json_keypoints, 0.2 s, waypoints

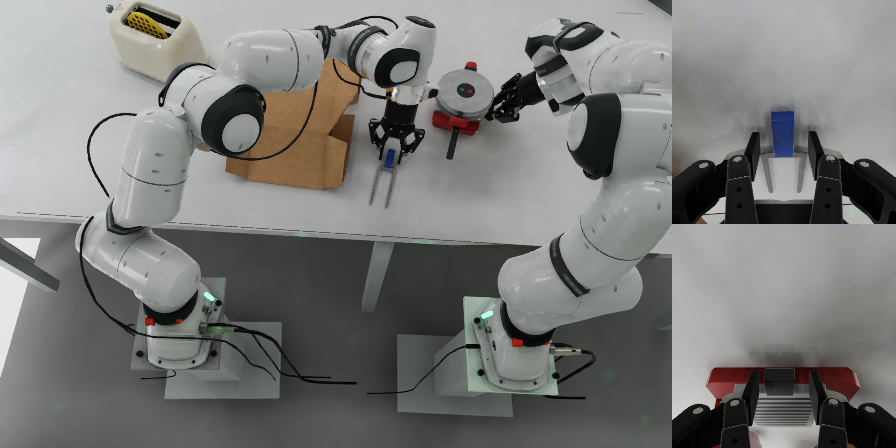R 535 -351 30, 12 52 -84, -97 22 0, 45. L 379 -89 16, -42 8 -90, -20 -98 1, 44. Camera -313 19 1129, 41 2 -91, 6 -100 1
{"right": {"points": [520.8, -413.4, 131.5, 566.8, -357.8, 30.4, 503.9, -343.3, 30.3]}, "left": {"points": [429.8, -98.6, 124.8, 372.8, -120.6, 16.6, 385.9, -57.5, 16.1]}}

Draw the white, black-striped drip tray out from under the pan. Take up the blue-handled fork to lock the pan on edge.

{"right": {"points": [525.2, -414.6, 132.9, 571.4, -358.9, 31.9, 508.7, -344.4, 31.7]}, "left": {"points": [430.6, -98.4, 124.7, 373.6, -120.7, 16.4, 386.9, -56.7, 15.9]}}
